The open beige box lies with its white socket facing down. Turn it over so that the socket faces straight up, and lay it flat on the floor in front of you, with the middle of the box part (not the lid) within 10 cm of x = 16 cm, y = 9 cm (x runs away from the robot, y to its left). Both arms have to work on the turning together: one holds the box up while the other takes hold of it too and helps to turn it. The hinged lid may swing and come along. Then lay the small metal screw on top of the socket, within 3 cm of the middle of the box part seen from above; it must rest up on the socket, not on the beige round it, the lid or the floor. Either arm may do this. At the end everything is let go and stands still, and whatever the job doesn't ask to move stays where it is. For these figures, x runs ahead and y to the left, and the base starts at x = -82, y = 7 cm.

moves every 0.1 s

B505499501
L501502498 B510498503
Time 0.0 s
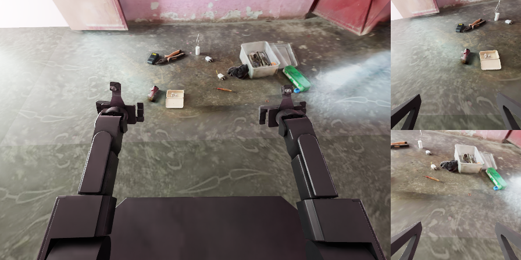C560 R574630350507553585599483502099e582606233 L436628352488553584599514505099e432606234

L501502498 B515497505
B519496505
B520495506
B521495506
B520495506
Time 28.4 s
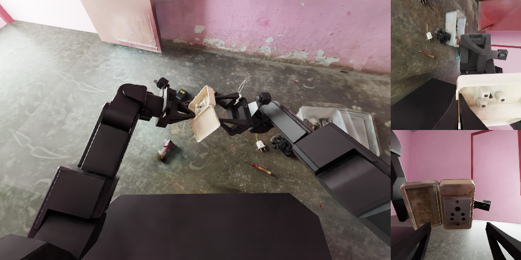C561 R512600324413452493492499600075e589589273 L498605322590544503544410504001e425601250

R469485497502501505500
R473483496502499505500e487505502
R480484496502498505500e492501504
R488492496502498501500
R493492499
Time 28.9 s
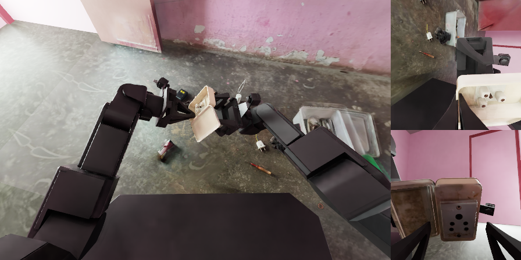C561 R505598323414450494493500600075e585591272 L498605322590544503544410504001e425601250

R494490500502499502500
R495491500502499502500
R495491500502499502500
R495493500
R496495501
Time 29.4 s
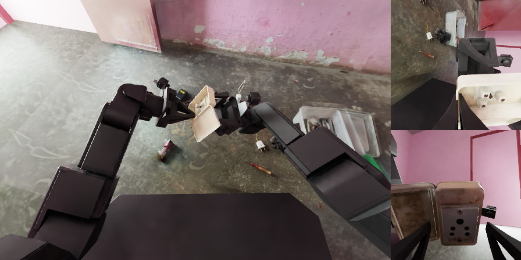C561 R504597322414449493493498600075e585591272 L498605322590544503544410504001e425601250

R496497500
R498498501
R499498501
hold
R500499501501500500472
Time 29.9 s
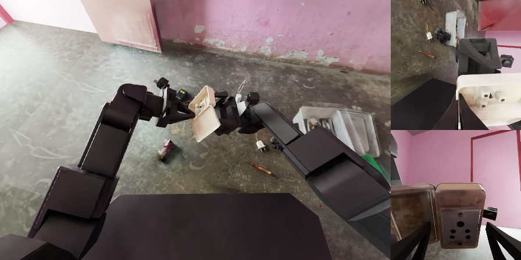C561 R504596322415448492492498600069e584591272 L498605322590544503544410504001e425601250

R500499501501500500472
R500499501500500500483
R500500500500500500494 Le482492506
R500500500500500500494 Le479490507
R499501500500500500494 L498503500
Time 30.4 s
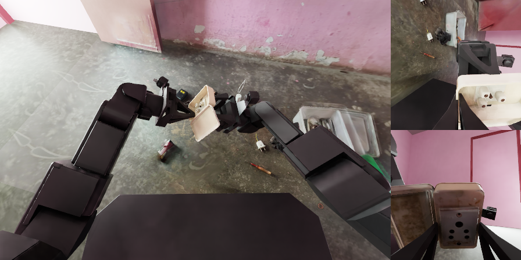C561 R503596323414449493493498600053e585591272 L498605322589545504545411503001e421599252

R501500499500499498504 L503502499499499496499
R502500499500499495500 L504503500499499493499
R505500499501500489500 L509501501500499488499e497501495
R507501498501500485500e519496494 L514503499499499484499e501503494
R509501496502500482500e523494493 L516505497499500482499
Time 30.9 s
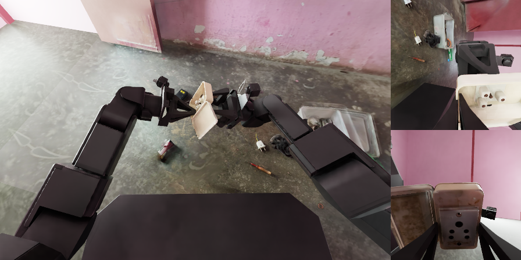C561 R503593323408462492492497600053e588590271 L499603323595530505530405499001e422600250

R509503494502499479500 L518505497499500479499
R512503495502500478500 L522502498498499476499
R512500496502500479500 L522501499498499476499
R511500496502500479500e528482502 L521500499498499477499
R511502496502500479500e533474507 L521501499498499477499e520506501
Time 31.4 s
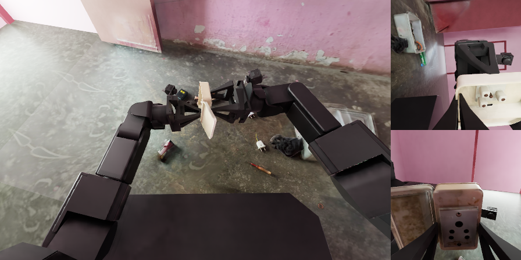C561 R506592322400496491491498600053e597586270 L506602322600493505493400495001e433605245

R511503496503499476500 L521499500498500477499e519504505
R510503497503500477500 L520500499498501479499
R511502498503500480500 L520499500498500480499
R511500500502500482500 L519497502498500482499
R508500501502500487500 L514497503497500487499e512500509
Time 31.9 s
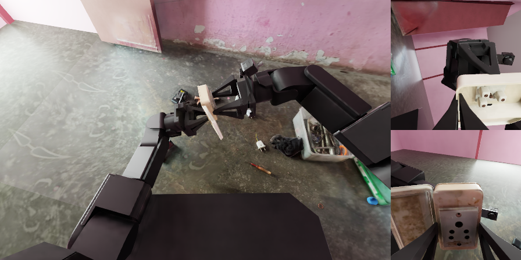C561 R509591321405529490488497599053e607574275 L512601321593462504463408493001e443607246

R507501501502501491500 L511497503497500491499e505499510
R505503501500501495500 L508500501497501495499
R504504501 L506501501497501497499
R504503502 L506500502497500498499
R505503502 L506499502497500498499
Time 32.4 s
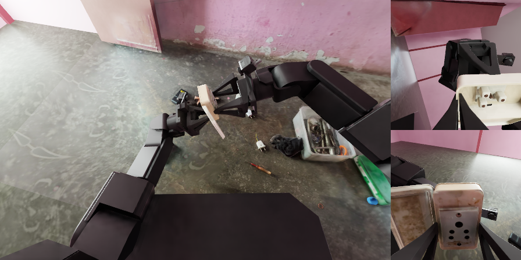C561 R510591321407534490488496599053e608571276 L513601321591458503458409493001e444607247

R505503502 L506499502497500498499
R503504502 L505500501
R501504501 L503500501
R501503501
R501503500
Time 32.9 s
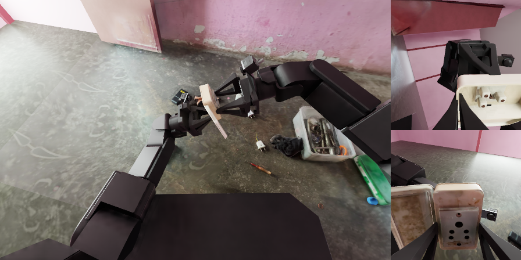C561 R511591321407535490489497599053e609571276 L515601321590457504457410495001e444606248

R500502500
hold
R500502500
R500502500
R500502500
R500502500
R500502500
R500502500
R500502500 L500500500500500500524
R500502500 L500500500500500500524
R505502500 L494503500501500500518
R512501502500502499500 L488505502
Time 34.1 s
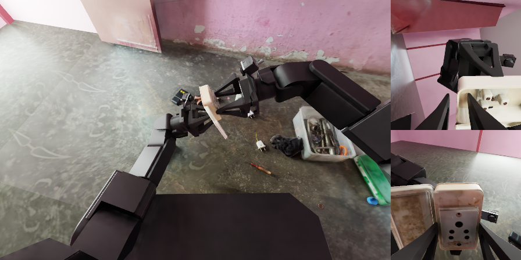C561 R511591321407535490488497599053e610570276 L516601321590457502457410496023e444606248

R518511503497506494500 L478509503
R526521504495510489500 L468514504
R531538501492514483500 L459517506502496504500
R528549497490516481500 L454518508505495507500
R522556489487515481500 L461516507509495512500
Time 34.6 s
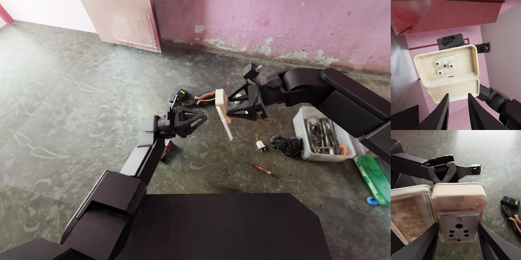C561 R522605326418557506513507599053e615569272 L505605321592460501460409489024e438605248

R514555487487515482500 L470514506512495516500
R511553490489516482500 L473511505514495517500
R510555490489516481500 L473509505514495516500e463488506
R506557488488515482500 L473505505515495516500e460486507
R499555489488515483500 L474507501515498518500
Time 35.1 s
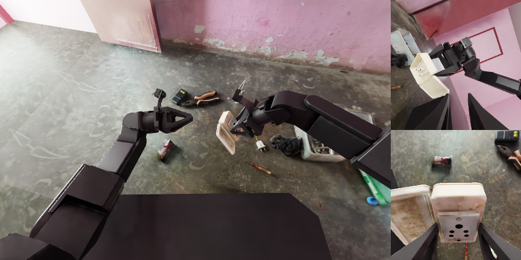C561 R531631326449584515548513587053e612575268 L495610323599486502488407465024e425601251

R496558490488516483500 L475504503515497516500
R500561491487517482500e466532498 L477504503515497516500e470487501
R501561490487517482500 L474502505516496516500e469486500
R499560491487517483500 L472504504516497518500
R500554492488515484500 L475501505515496515500
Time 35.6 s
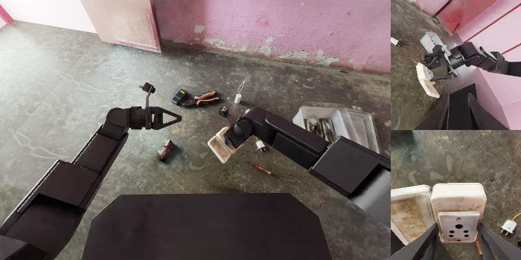C561 R533656325483598509575506566053e597586269 L487613324599514506515419443024e414596251

R501552492489514485500 L476500505516496515500
R501547494492511488500 L473500505516495515500
R501546494493508490500 L472500505515495515500
R502542496496505494500 L473500504515496516500
R501537499498502498500 L473502502515496516500
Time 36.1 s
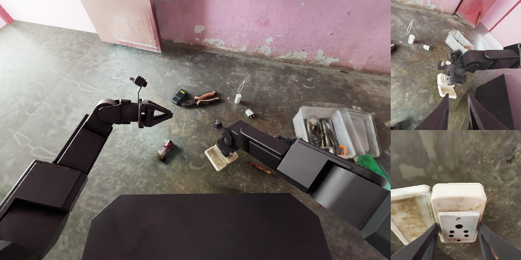C561 R533677322499600501584500555053e582591273 L479613329591537519537445425024e409594249

R503529500 L474502502515496515500
R503524500 L474501502515496515500
R500517500 L474500502515496515500
R498512500 L473500502514496515500
R498508499 L474500502513496514500
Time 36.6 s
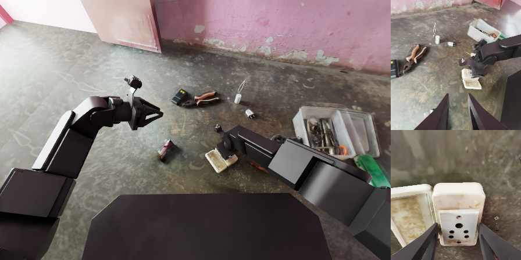C561 R534685323500600500584500554053e577592274 L470614331578552535552477418024e406593244

R499505498 L476500502513496513500
R499504497 L480500500510497511500
R499504498 L482500499508497509500
R499504497 L483501500507497508500
R499504497 L485501498504498505500
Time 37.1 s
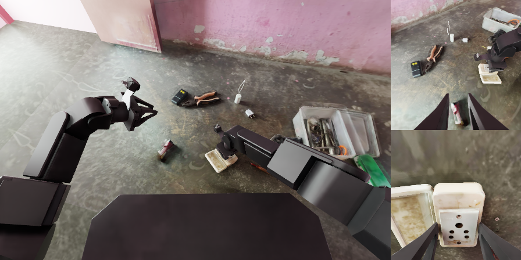C561 R534685323500600500584500554053e576592275 L466614333569556546557497418024e405593241

R499503498 L487502498502499504500
R499503497 L488502498501499503500
R499502498 L488502498
R500502498 L489502498
R499502498 L488502498
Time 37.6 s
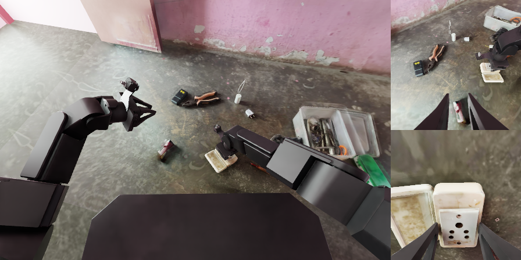C561 R534685323500600500584500554053e576592275 L464614333567557547557500418024e404593240

R499502498 L492502498
L496502498
L499501499
hold
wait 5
R500500500500500500520
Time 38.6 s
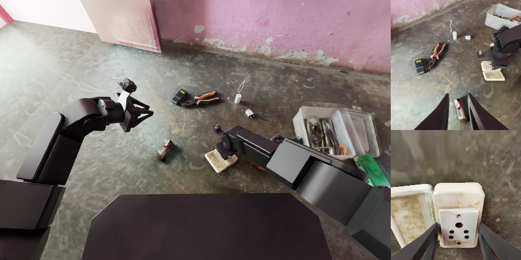C561 R534685323500600500584500554053e576592275 L463614333567557548558501418024e403593239

R500500500500500500520
R499500500500500500515
hold
hold
hold
R502493499
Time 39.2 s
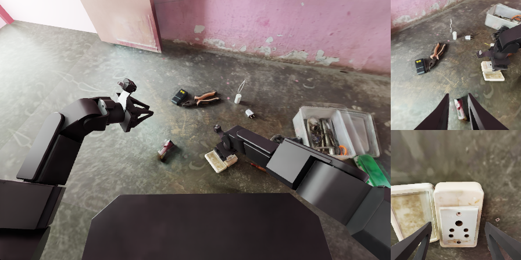C561 R534685323501600499584500554072e577592274 L463614333567557548558501418024e403593239

R504486499
R520476495501497501500
R544472491500497499500
R570476486500494498500
R571480483500490499500
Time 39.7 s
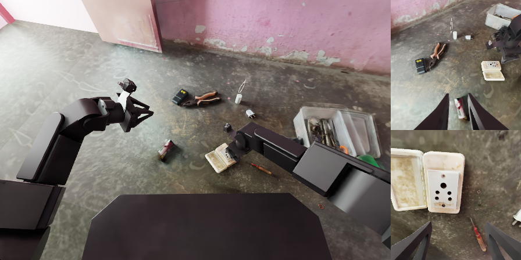C561 R547675318502600498579500562072e593588269 L463614333567557548558501418024e403593239

R572486481499489498500
R572491479498489498500
R573497479498489497500e544477479
R575501477498489497500e539477479
R573507478498491497500
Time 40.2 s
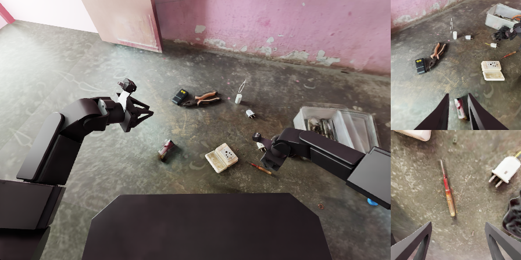C561 R574672310502600496564501577072e613579262 L463614333567557548558501418024e403593239

R575510481498492495500
R566516484498495494500
R555518488498497495500
R535516493499499496500
R526512499499501496500
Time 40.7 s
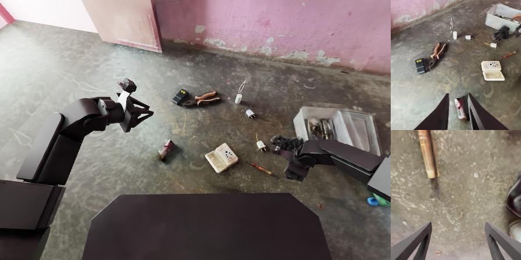C561 R598680302506600494555501584072e618574260 L463614333567557548558501418024e403593239

R514505504
R509500506
R502497509
R501497509
R501497508
R501497508
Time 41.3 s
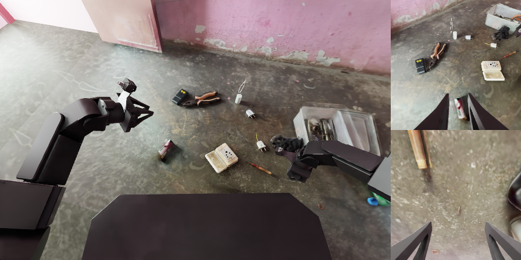C561 R601681302508600494556501583072e618574260 L463614333567557548558501418024e403593239

R501498507
R501500503
hold
hold
hold
R501506498500500500460
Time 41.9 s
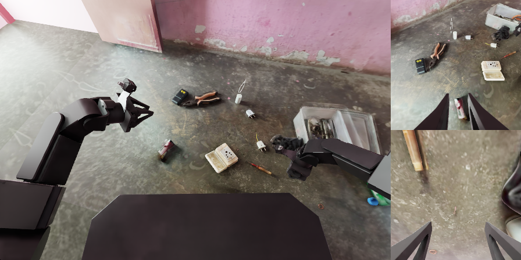C561 R601681303508600495556500583065e618574261 L463614333567557548558501418024e403593239

R502511497500499500460
R502516495500500500470
R502516496500500500490
R502515497
R502513498
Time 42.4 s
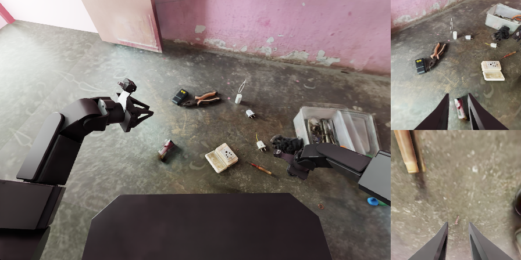C561 R601688302507600495555500584027e614577262 L463614333567557548558501418024e403593239

R502510500
R502507501
R503505501
R502504501
R501502501
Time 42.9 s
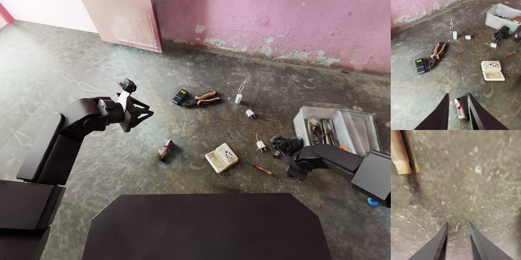C561 R602690302507600495555500584027e612578264 L463614333567557548558501418024e403593239

hold
hold
hold
R500501501500500499478
R500501501500500499478
R499502500500500500488
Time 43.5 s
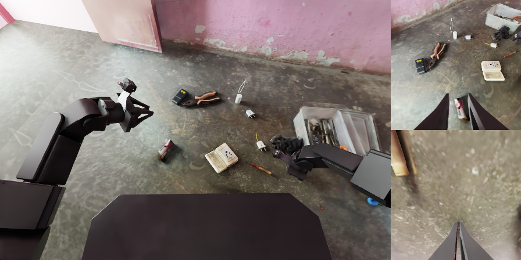C561 R602690302508600495555500584004e612578264 L463614333567557548558501418024e403593239

R500502498
R500502498
R499502498
R498495499
R498489499
R488478502
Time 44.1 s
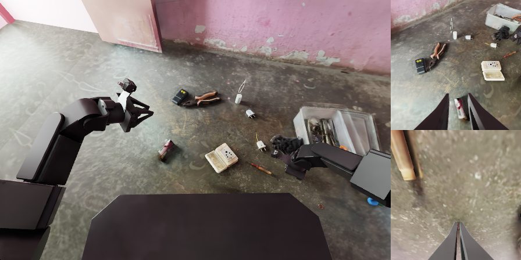C561 R599688303509599494554500584004e612578264 L463614333567557548558501418024e403593239

R482468506
R469466509
R453470510
R435477513500499504500
R426481516501499504500
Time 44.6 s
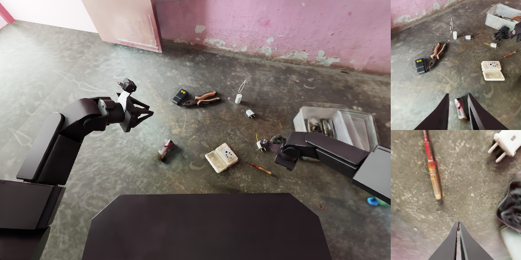C561 R587676307512599494556498583004e615576263 L463614333567557548558501418024e403593239

R417486521501498505500
R417486525502498505500
R426489529502499503500e457520520
R430493525e454518520
R442501520
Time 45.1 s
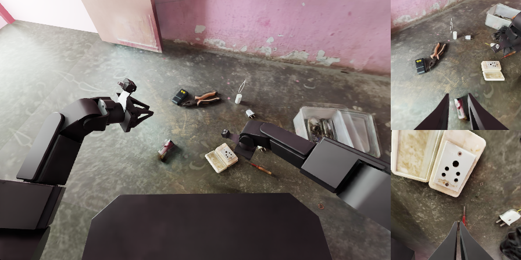C561 R548672316508600494554501584004e595586271 L463614333567557548558501418024e403593239

R457504518
R480508512
R491510506
R501507502
R504503502
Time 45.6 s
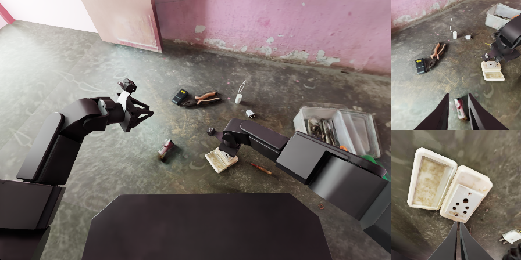C561 R535675320508600494554501584004e582589277 L463614333567557548558501418024e403593239

R503499504
R502498504
R502498504
R501498503
R501499503
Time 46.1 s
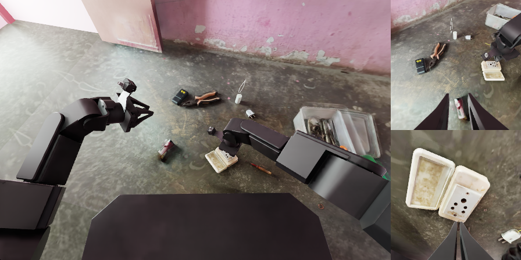C561 R535675321508600494554501584004e582588277 L463614333567557548558501418024e403593239

hold
hold
hold
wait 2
R501507501
R501513503
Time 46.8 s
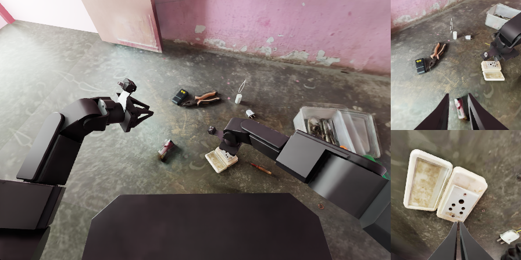C561 R536676322507600495555500584004e581588278 L463614333567557548558501418024e403593239

R500517501
R498518499
R499517498
R501514498
R500510498
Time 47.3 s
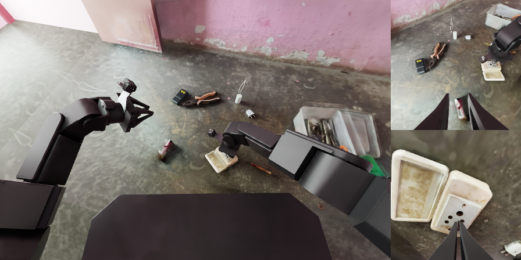C561 R536683323508600495555500584004e576588279 L463614333567557548558501418024e403593239

R499507499
R498504498
R498502499
R498502499
R497501499
R498501499
R497501499
R497501499
R497501499
R498501499
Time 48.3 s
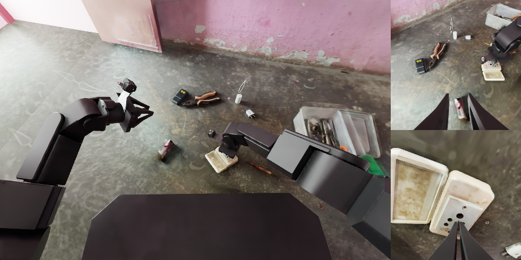C561 R536684322508600494555500584004e575588280 L463614333567557548558501418024e403593239

R498501499
hold
R502501500
R503502500
R503502499
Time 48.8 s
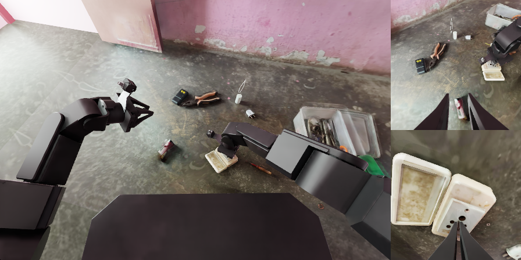C561 R535684322507600495554500584004e575588280 L463614333567557548558501418024e403593239

R503501499500501499514
R502501499500501500514
R501501499500500500510
R502501499
R501498499
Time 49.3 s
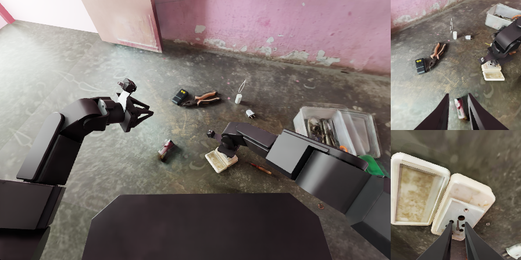C561 R535684322508600495555500584017e575588280 L463614333567557548558501418024e403593239

R500494499
R498485500
R501478501
R503470500
R502465497
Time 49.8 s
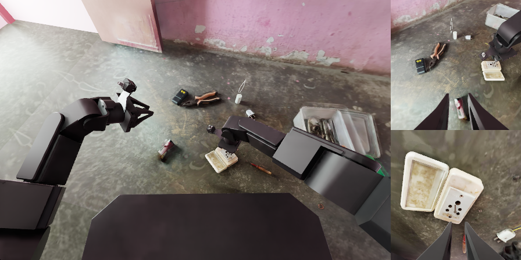C561 R536673323510599494555499584017e580587279 L463614333567557548558501418024e403593239

R498468497
R497475497501500503500
R498488496
R501497496
R503503495
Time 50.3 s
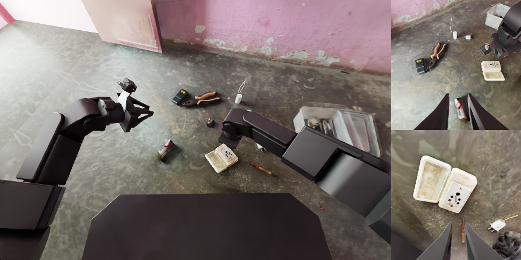C561 R534664324508600496554499584017e585587278 L463614333567557548558501418024e403593239

R504503494
R504503495
R504503495
R504502497
R502501498
hold
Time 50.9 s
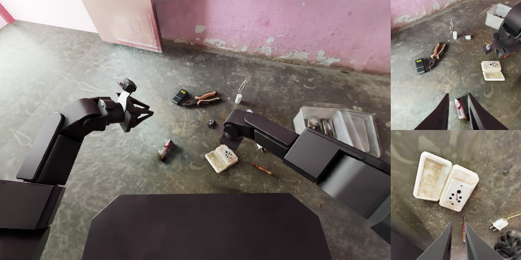C561 R535665323508600495555500584017e586587277 L463614333567557548558501418024e403593239

hold
hold
hold
hold
hold
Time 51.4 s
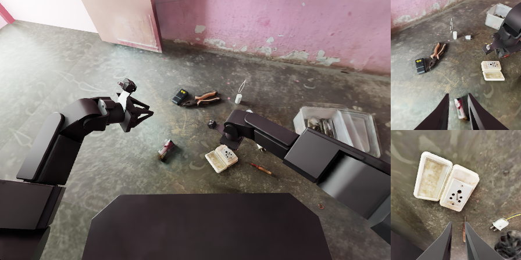C561 R535665323508600495555500584017e586587277 L463614333567557548558501418024e403593239

hold
hold
hold
hold
hold
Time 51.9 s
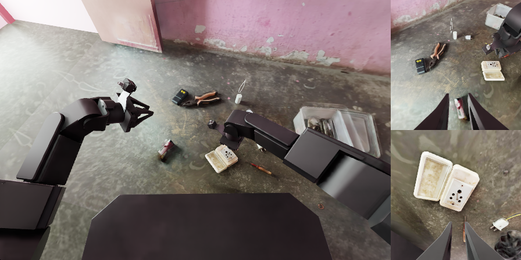C561 R535665323508600495555500584017e586587276 L463614333567557548558501418024e403593239

hold
hold
hold
hold
hold
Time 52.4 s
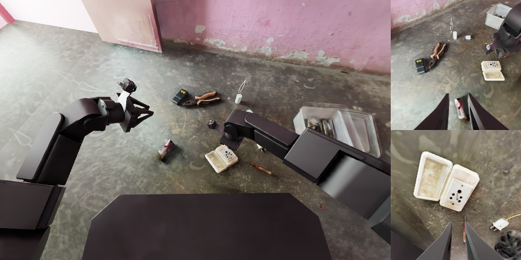C561 R535665323508600495555500584017e586587276 L463614333567557548558501418024e403593239

done
